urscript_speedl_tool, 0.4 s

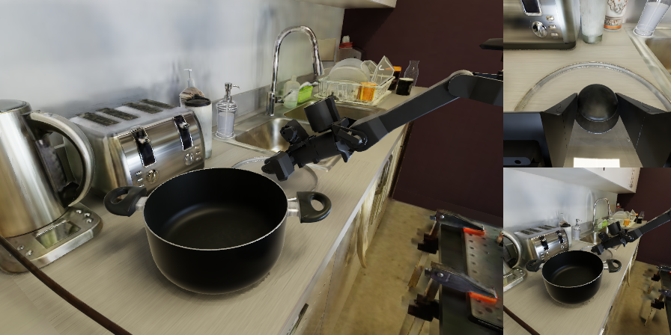R 60 327 668, -73 51 46, 54 1 84, 42. Camera 376, 1 45 89, 100 -1 0

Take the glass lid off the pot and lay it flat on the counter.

speedl(in_tool([0.006, 0.000, -0.001, 0.01, 0.02, 0.01]), a=5)
rq_move(13)
